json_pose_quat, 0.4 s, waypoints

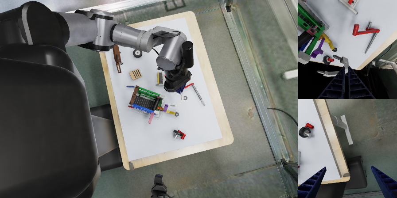R 201 -292 153, 24 15 -96, -28 -94 -21, 103. L 391 87 163, 14 -31 -94, 92 40 0, 9. Camera 211 -50 995, 4 16 -99, 97 -24 0
{"right": {"position": [0.201, -0.292, 0.153], "rotation": [0.093, -0.978, 0.151, -0.110], "gripper": 0.103}, "left": {"position": [0.391, 0.087, 0.163], "rotation": [0.146, 0.539, 0.824, -0.094], "gripper": 0.009}}

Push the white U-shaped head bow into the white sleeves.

{"left": {"position": [0.350, 0.042, 0.164], "rotation": [0.131, 0.655, 0.735, -0.114], "gripper": 0.000}}
